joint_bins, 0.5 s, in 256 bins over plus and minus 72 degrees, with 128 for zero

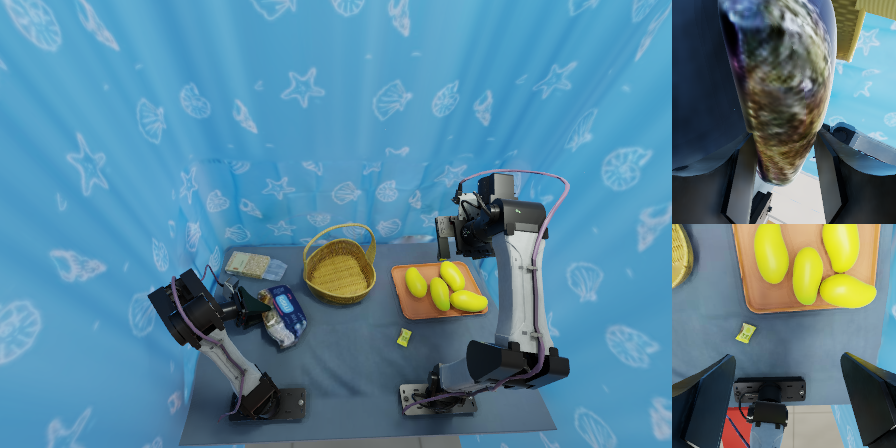R joints -10 85 110 -88 -4 -10, 269 -270 318, 46 0 -89, 1 -100 1, 87. L joints 43 117 59 -63 61 33, 244 266 56, 41 -82 -41, 22 -35 91, 43. Camera -122 57 893, 66 -2 -75, -3 -100 1

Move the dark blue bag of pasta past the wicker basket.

128 128 128 128 128 128 255 128 129 129 129 126 128 0
